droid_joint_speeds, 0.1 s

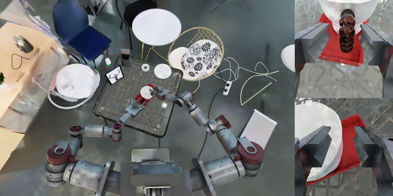R joints 146 -85 -118 -57 31 57 13, 575 -24 83, 57 46 -67, 48 -86 -18, 30. L joints 49 76 -7 -91 13 61 -81, 479 65 75, 70 -42 -57, -52 -86 0, 39. Camera 35 24 1286, 36 0 -93, -2 -100 -1

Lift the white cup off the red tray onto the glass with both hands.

[0.01, -0.01, -0.01, 0.02, 0.02, -0.01, -0.03, 1.00, -0.01, 0.03, 0.00, 0.02, 0.00, -0.02, -0.01, 1.00]
